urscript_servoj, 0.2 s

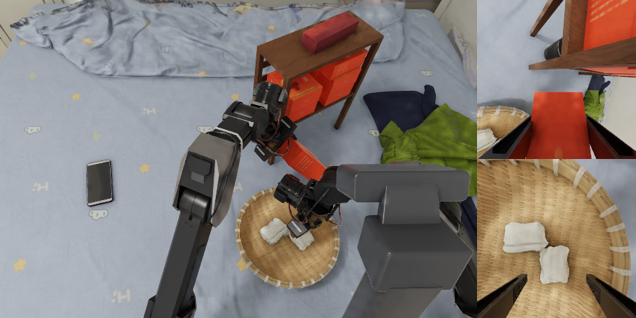R joints 53 130 -99 46 -19 17, 279 -15 79, 5 -3 -100, 56 -83 5, 71. L joints -30 126 -128 45 -13 -62, 461 29 205, 26 -55 -79, 46 -65 60, 49. Camera 0 194 876, 53 -4 -85, -4 -100 2
servoj([0.9311, 2.2715, -1.7330, 0.8057, -0.3247, 0.3045]) # right
rq_move(64) # right
servoj([-0.5221, 2.1986, -2.2347, 0.7880, -0.2221, -1.0745]) # left
rq_move(123) # left

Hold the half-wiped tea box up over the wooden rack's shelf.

servoj([0.9581, 2.1219, -1.5681, 0.6705, -0.3802, 0.2578]) # right
rq_move(37) # right
rq_move(239) # left
